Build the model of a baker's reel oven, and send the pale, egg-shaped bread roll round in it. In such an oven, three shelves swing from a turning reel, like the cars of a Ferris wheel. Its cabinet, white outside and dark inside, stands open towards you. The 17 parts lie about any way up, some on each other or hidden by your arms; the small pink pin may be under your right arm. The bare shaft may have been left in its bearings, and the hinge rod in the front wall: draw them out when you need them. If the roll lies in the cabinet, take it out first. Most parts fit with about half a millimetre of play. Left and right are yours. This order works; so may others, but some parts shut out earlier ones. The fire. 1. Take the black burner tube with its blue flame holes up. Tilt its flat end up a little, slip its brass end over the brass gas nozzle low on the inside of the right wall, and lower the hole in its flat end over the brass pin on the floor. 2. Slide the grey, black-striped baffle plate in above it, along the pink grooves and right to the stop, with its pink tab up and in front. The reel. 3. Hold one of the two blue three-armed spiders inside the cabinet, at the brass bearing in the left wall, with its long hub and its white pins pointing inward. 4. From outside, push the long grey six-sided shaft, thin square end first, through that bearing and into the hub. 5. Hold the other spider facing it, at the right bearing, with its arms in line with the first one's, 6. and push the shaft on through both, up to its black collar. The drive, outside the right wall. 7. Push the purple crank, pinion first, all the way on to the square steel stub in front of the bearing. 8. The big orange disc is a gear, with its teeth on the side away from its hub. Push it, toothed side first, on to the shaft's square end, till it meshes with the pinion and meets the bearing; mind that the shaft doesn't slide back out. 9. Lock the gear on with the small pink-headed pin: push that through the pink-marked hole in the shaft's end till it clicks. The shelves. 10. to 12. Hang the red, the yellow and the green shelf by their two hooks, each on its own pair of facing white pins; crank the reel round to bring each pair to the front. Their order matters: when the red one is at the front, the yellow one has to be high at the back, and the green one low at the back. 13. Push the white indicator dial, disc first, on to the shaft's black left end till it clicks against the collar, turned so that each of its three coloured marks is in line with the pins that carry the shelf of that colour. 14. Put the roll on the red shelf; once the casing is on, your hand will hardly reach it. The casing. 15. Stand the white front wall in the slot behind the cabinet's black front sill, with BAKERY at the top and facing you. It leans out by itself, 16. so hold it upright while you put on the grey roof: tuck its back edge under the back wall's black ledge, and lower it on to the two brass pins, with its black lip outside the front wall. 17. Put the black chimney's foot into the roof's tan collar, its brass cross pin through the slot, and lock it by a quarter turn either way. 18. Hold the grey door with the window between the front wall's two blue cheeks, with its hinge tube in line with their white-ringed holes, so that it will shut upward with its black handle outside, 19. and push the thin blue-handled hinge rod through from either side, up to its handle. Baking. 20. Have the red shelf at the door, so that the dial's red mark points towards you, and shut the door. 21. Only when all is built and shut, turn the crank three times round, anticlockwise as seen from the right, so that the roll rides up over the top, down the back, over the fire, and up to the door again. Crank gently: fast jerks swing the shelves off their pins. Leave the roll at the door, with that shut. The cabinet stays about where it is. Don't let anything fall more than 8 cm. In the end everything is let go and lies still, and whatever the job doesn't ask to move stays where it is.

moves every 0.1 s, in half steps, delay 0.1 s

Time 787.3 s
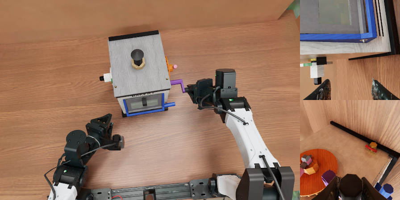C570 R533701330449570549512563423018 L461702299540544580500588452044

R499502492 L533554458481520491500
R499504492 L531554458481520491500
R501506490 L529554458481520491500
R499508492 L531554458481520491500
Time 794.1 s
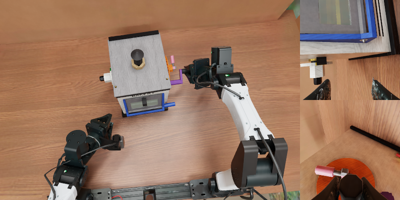C570 R531695347449570550512563423018 L461702299540544580500588452044

R502470474504496502500 L529556458478520492500
R502474470 L531554458478520492500
R502476468 L533554458481520491500
R504480468 L533552458481520491500
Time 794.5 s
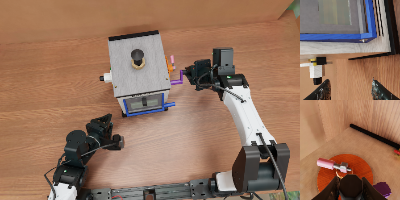C570 R531693345449570550512563424018 L461702299540544580500588452044

R504482468 L531552458481520491500
R502482466 L531552458481520491500
R502484466 L531552458481520491500
R504488468 L531554458481520491500
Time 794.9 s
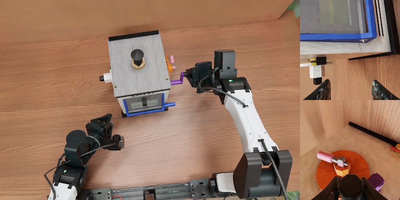C570 R532692342449570550512564424018 L461702299540544580500588452044

R504492470 L533554458481520491500
R502496468 L533554456481520491500
R502498468 L531552458481520491500
R502500470 L531554458481520491500
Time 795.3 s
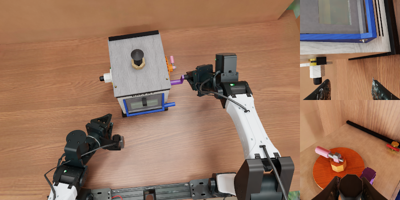C570 R532692339449570551512564424018 L461702299540544580500588452044

R502502472 L531554458481520491500
R502502472 L533554456481520491500
R502504472 L533554458481520491500
R502504474 L531554458481520491500
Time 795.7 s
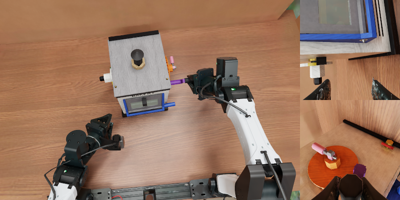C570 R533693336449570550512564424018 L461702299540544580500588452044

R502506478 L531554458481520491500
R501508480 L531554458481520491500
R501510480 L531554458481520491500
R501512480 L533554458481520491500
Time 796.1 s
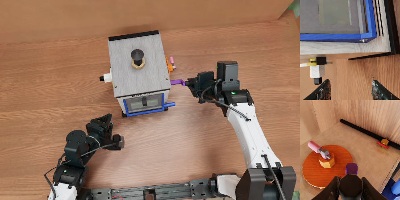C570 R533694334449569550512564424018 L461702299540544580500588452044

R501512482 L533554458481520491500
R501512484 L531554456481520491500
R501510484 L531554458481520491500
R501508486 L531556458478520492500
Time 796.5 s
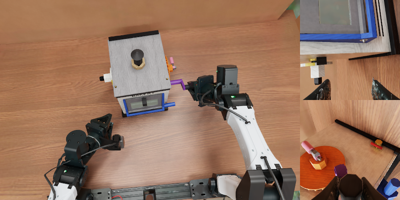C570 R533697331449570549512563423018 L461702299540544580500588452044

R501504488 L533556456478520492500
R499500490506498502500 L531552458481520491500
R499500492506498502500 L529552458481520491500
R499502492 L531554458481520491500
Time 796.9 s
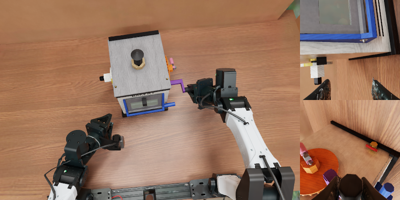C570 R533701330449570549512563423018 L461702299540544580500588452044

R498502494 L533554458481520491500
R498504494 L533554456481520491500
R498508494 L531554458481520491500
R499510492 L531556458478520492500
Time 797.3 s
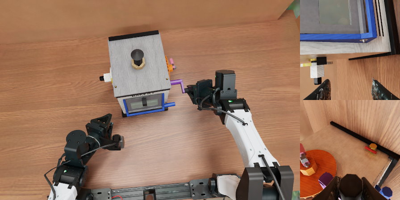C570 R533703330448569550512564424018 L461702299540544580500588452044

R499514492 L531556458478520492500
R499516492 L531552458481520491500
R498518496 L531552458481520491500
R498520498 L531552458481520491500
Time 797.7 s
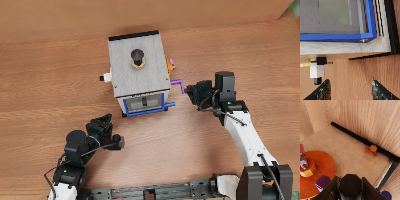C570 R533704331448568552512566426018 L461702299540544580500588452044

R498522500 L533554456481520491500
R498520502 L533552456481520491500
R498518502 L531554458481520491500
R498518504 L529556458478520492500
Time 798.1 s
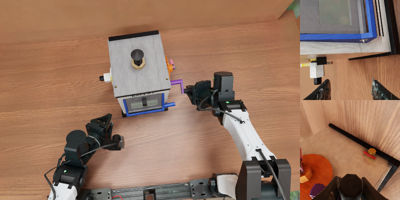C570 R533707332448568551512565425018 L461702299540544580500588452044

R498518504 L531556458478520492500
R498520504 L533554458481520491500
R498518502 L531552458481520491500
R498516504 L531554458481520491500
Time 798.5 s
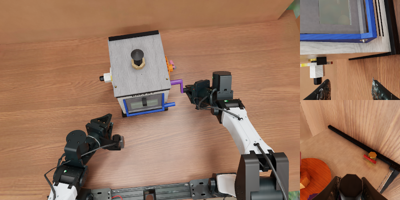C570 R533709333448568551512566425018 L461702299540544580500588452045

R498516506 L531554458481520491500
R497514510 L533554456481520491500
R497514510 L533554456481520491500
R497512512 L531554458481520491500
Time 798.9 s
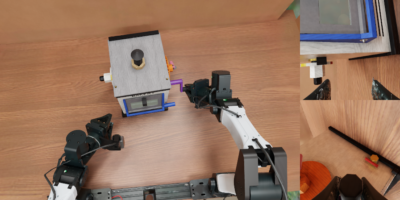C570 R532710335447568552512566426018 L461702299540544580500588452045

R495512514 L529556458478520492500
R495512516 L531556458478520492500
R497514516 L533554458481520491500
R497512514 L531552458481520491500
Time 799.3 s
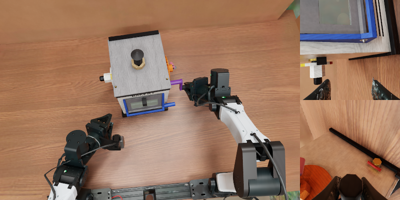C570 R532711338447567552512566426018 L461702299540544580500588452045

R497510514 L531552458481520491500
R495508514 L531552458481520491500
R495506516 L533554456481520491500
R495504518 L533554456481520491500
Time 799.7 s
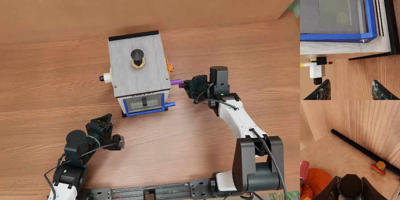C570 R532712340447567552512566426018 L461702299540544580500588452045

R495504518 L531554458481520491500
R495502518 L529556458478520492500
R495502518 L531556458478520492500
R495502518 L533554458481520491500
